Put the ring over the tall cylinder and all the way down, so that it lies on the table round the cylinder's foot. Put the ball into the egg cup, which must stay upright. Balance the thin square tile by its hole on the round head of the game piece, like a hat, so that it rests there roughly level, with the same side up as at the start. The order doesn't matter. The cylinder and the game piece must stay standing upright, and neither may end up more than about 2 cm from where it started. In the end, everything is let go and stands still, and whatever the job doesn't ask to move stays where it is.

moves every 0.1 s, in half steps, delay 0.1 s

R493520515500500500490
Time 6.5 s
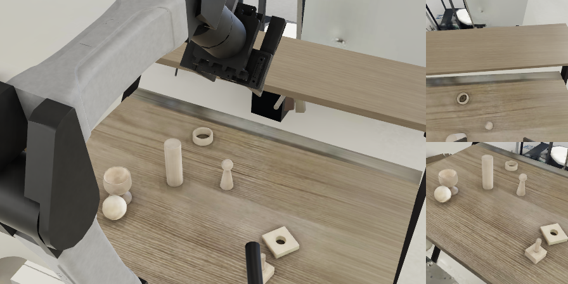C540 R506614416536568564587500451074

R486538530500498500490
R479562547
R476586552493500503500
R480596551491504504500
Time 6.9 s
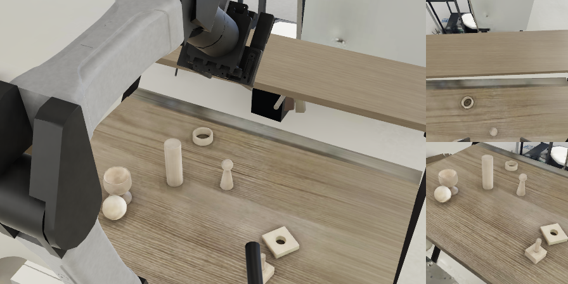C540 R503616421534566567589501454064

R483600556491506504500
R485604556491506502500
R484600554493506503500
R484600554494506501500
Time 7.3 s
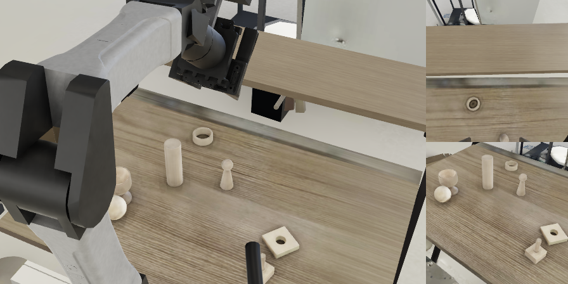C540 R498627430533567566590500456063

R484600554494508501500
R482598552494506501500
R482602552494506501500
R480602549494506501500
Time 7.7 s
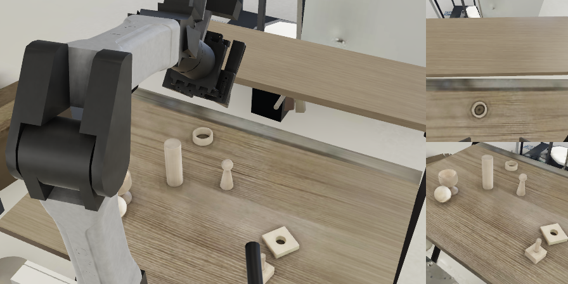C540 R495638439533567566590500456063

R481600547494506501500
R487582528493506503500
R490574520493506503500
R493568515494506501500
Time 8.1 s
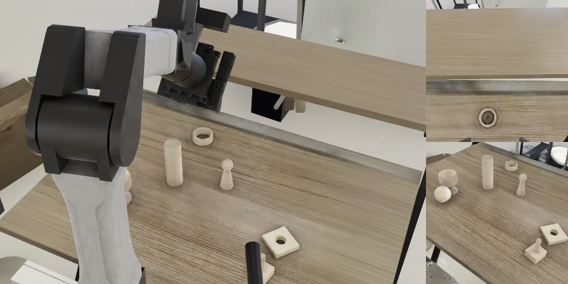C540 R492647447532567567590500456063

R489572516492504500500
R486576511489504502500
R489570506489504502500
R494558499489504502500
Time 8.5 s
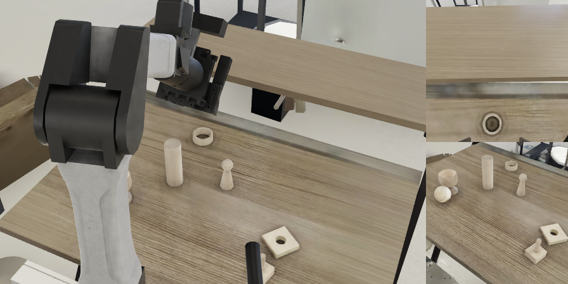C540 R490651451532567567590501456063

R496554497490504500500
R494552497490504500500
R492556498489504502500
R490558500489504502500
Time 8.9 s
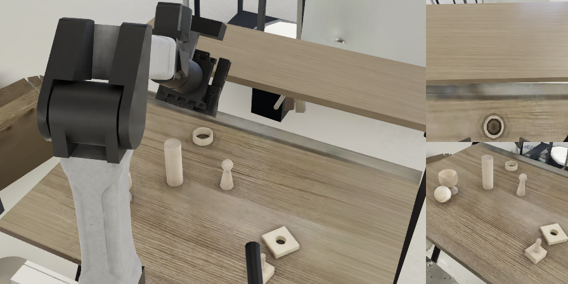C540 R490653452533566567590500456063

R492558500489504502500
R494550499489504502500
R495544495490504500500
R497538493492504500500
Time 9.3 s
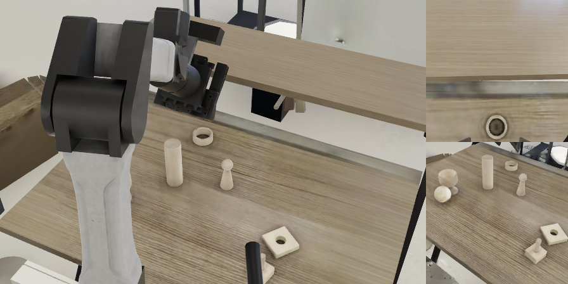C540 R489656453532568566590500456063

R497534493492504500500
R497534493492504500500
R497536493492504500500
R497532493492502500500
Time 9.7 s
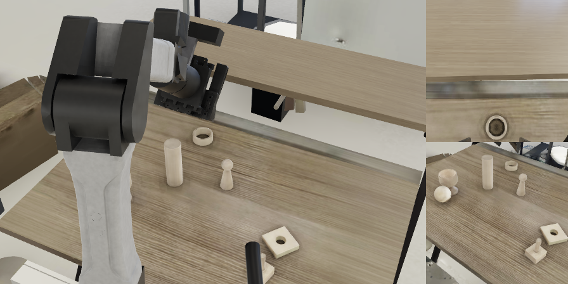C540 R489657453533568566589500455063

R498524491494502501500
R500512492
R499506494
R499506494
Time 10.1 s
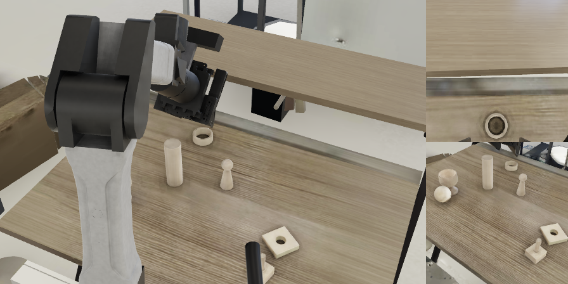C540 R489660453534569564589499454063

R499508494
R499506494
R499506494
R499504496
hold
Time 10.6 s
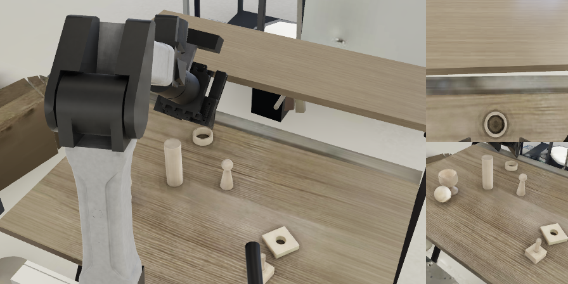C540 R489660453534570563589499454063

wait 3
R506508522510498500500
R513514541518498499500
R514514543518498499500
R513522537515498499500
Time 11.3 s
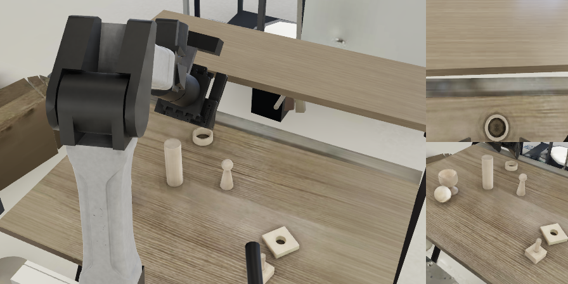C540 R489662454534568565589500454063

R512522531510496500500
R513522527508498500500
R513524517502498500500
R511522506
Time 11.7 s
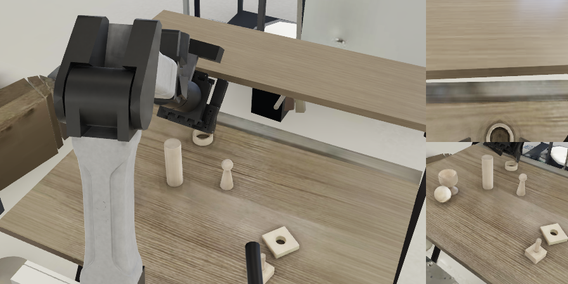C540 R490667458534566567589501454063

R512518502498498500500
R510516502496498501500
R510518502
R510512502
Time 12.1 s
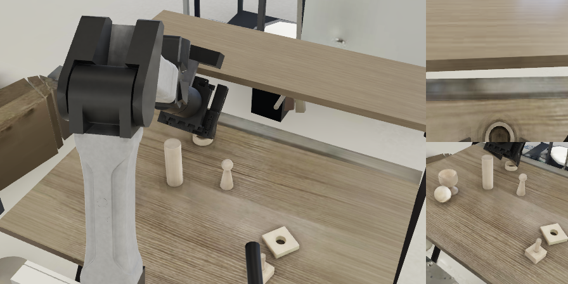C540 R490670457534567566589500454063

R509510504498498502500
R511512504
R509510506
R509506506
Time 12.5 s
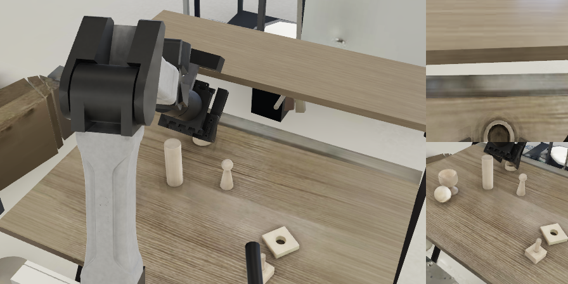C540 R490672457534568565589500454063

R509500508
R509498508
R509498508
R509498508
R509496508
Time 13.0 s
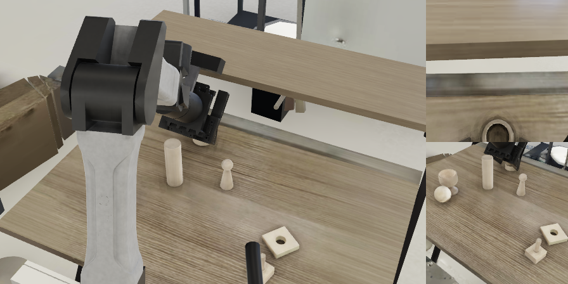C540 R490673457534569564588499453063

R504496509
R500492510
R498492510
R500490508
